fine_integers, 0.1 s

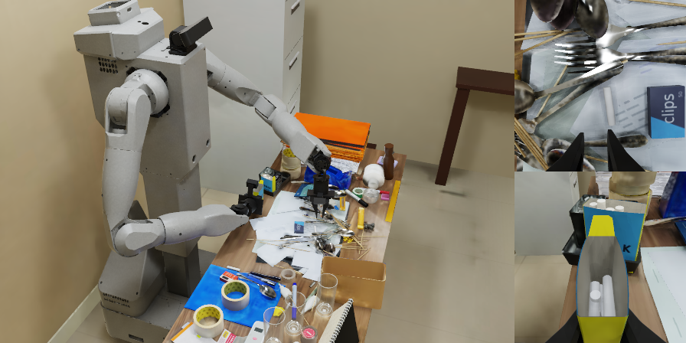R 320 114 39, 0 96 -29, 100 0 0, 25. L 597 49 75, 10 -30 -95, -98 -20 -4, 19. Camera 890 -1451 1310, -28 78 -56, 94 34 0
32020,11366,3899,-14206,-14261,-10538,2540,59676,4945,7529,22716,-18724,4035,1851

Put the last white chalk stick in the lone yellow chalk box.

32029,11364,3902,-14217,-14255,-10549,2223,58417,4197,6437,23880,-16712,4138,1760
